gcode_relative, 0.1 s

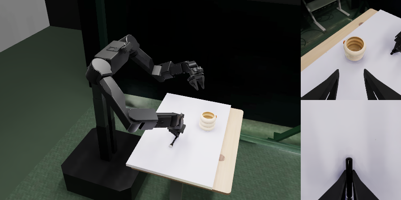R 588 -107 14, 4 22 -97, 100 -9 2, 10. L 653 175 221, 57 -56 -60, -70 -71 0, 42. Base. Camera 918 -1472 1242, -29 77 -56, 94 35 0

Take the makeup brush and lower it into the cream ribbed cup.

T1 G91 G1 X-1.8 Y-1.6 Z1.5 A-0.7 B1.0 C-1.0 S0.0
T2 G91 G1 X0.7 Y-1.0 Z1.9 A-0.5 B-0.5 C-0.1 S38.4
